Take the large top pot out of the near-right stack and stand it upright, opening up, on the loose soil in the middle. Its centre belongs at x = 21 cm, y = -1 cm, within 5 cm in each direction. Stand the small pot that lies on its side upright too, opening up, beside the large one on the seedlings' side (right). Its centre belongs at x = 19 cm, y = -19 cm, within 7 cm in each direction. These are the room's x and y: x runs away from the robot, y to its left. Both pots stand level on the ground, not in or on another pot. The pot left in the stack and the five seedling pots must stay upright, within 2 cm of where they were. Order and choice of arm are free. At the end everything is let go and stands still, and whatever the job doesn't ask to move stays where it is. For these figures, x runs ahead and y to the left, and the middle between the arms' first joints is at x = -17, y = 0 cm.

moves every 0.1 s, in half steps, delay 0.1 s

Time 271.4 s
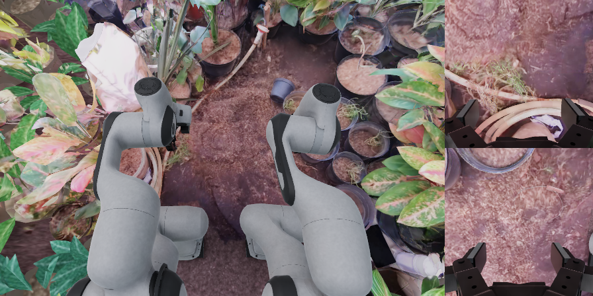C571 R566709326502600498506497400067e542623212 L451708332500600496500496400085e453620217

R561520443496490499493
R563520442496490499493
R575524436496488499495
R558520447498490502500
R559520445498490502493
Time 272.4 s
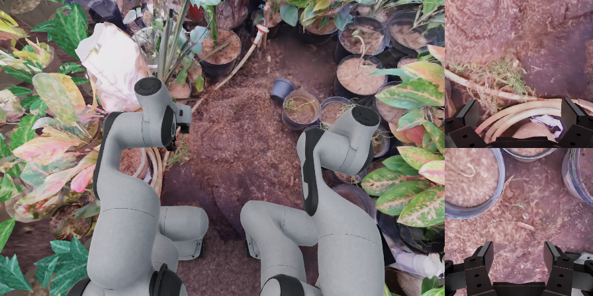C571 R591715310502600494515493401051e540625209 L451708332500600496500496400085e453620217

R571526445496490499500
R556522457498492500500
R562524458498490500493
R563524462496490499493
R567524463496490499495
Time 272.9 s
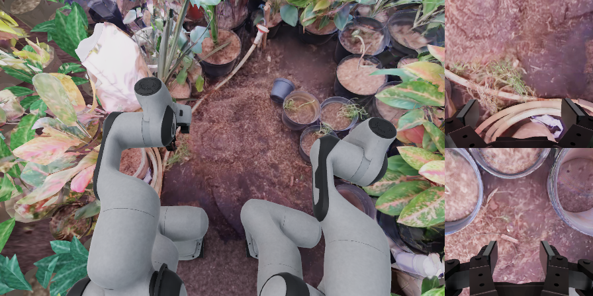C571 R602718302502600492520492402039e539626208 L451708332500600496500496400085e453620217

R564522466496490499500e515490515
R552516476498492500500e516492512
R544514483498494498500
R538512485498494498500
R535512487498494498500
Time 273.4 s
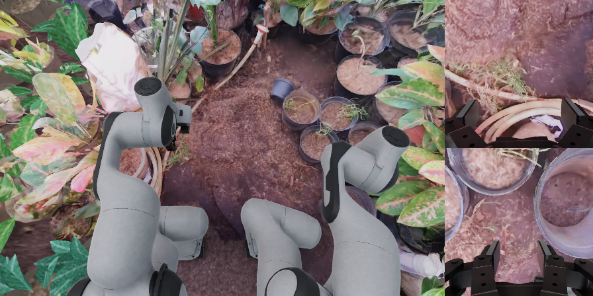C571 R610720297502600490523490403039e541625209 L451708332500600496500496400085e453620217

R533512489
R531510488
R529510488
R529510488498496498500
R529510488
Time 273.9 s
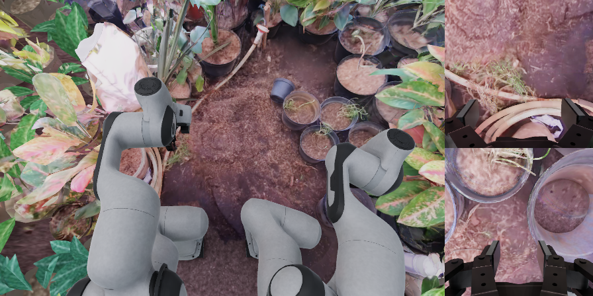C571 R614721295502599490524490403039e542624211 L451708332500600496500496400085e453620217

R524508491
R520508494
R515506497
R513506497
R513506497
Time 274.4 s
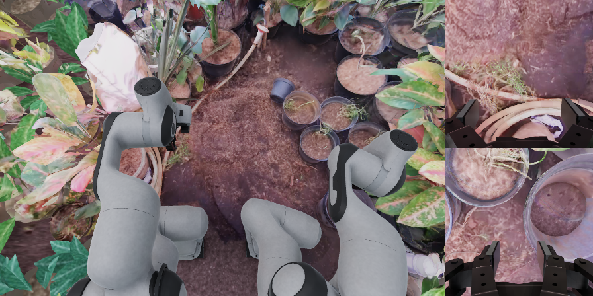C571 R615721294502599489524489404039e542623211 L451708332500600496500496400085e453620217

R513506497
R511506498
R507504497
hold
hold
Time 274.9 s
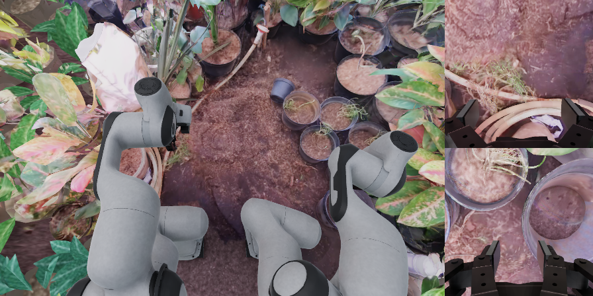C571 R617722294503599489525489404039e542623212 L451708332500600496500496400085e453620217

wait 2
R506518493498498500500
R513538484494498499500
R517558479494500499500
R512566480492500500500
R506564483494500501500
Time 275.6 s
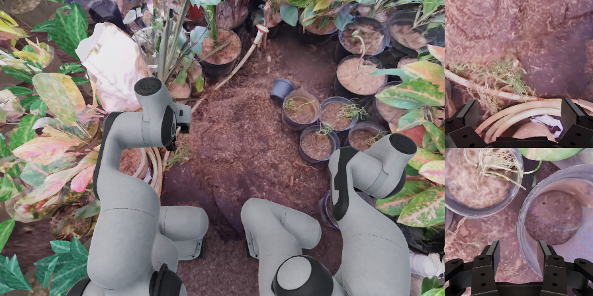C571 R620727291504599487526487404039e544622215 L451708332500600496500496400085e453620217

R503556486494500501500
R500542490
R497534493
R497528495
R495526497
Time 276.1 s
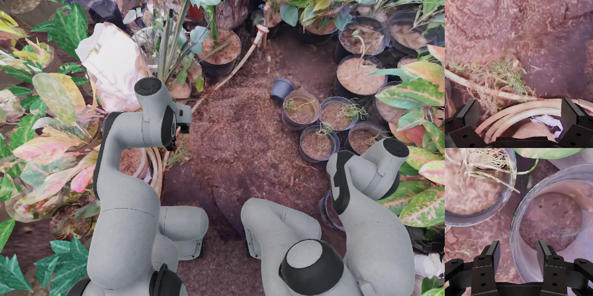C571 R621735289504599484526484405039e547619221 L451708332500600496500496400085e453620217

R493526496
R492528498
R492528498
R492522498
R490516500
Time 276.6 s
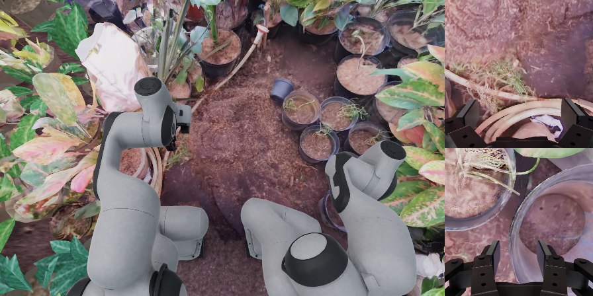C571 R622738289504599484526484405039e548618223 L451708332500600496500496400085e453620217

R489510502
R489508502
R489506502
R489506502
R491506502
R494504501
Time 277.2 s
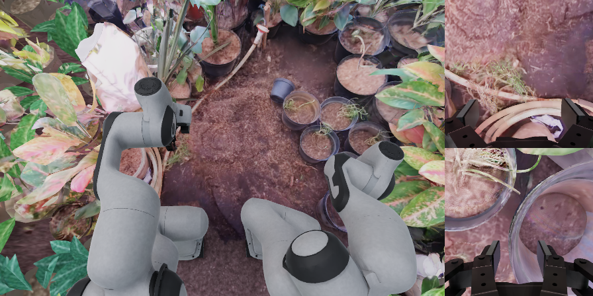C571 R621740289504599484526484405039e548618224 L451708332500600496500496400085e453620217

R496502501
hold
hold
hold
R500498502500500498476
R500498502500500498476
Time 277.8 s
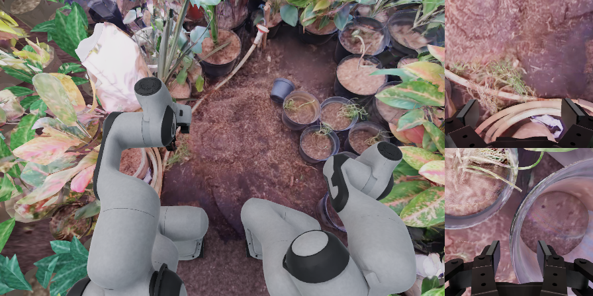C571 R621740289504599484526484405036e548618224 L451708332500600496500496400085e453620217

R500498502500500498470
R498500502500500500479
R498498502500500500484
R498498502500500500493
R498498502500500500494
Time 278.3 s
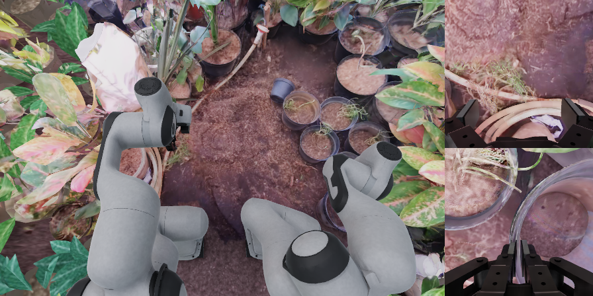C571 R621740289504599484526484405003e548618223 L451708332500600496500496400085e453620217

hold
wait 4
R500490500
R500482500
R500462500
R501444496
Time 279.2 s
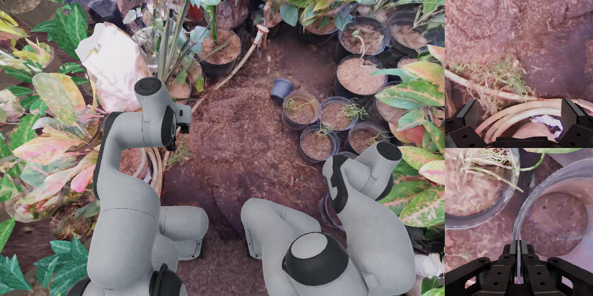C571 R620739290505599485526485405003e547619221 L451708332500600496500496400085e453620217

R501418494
R503398495
R501376494
R497364495
R490354498
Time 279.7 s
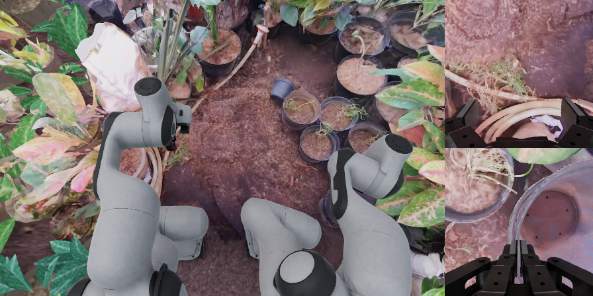C571 R621723290507598484525483405003e543622214 L451708332500600496500496400085e453620217

R485350501
R474358509501498506497
R464368515501498506497
R468410514498496508497
R476448509498496508497
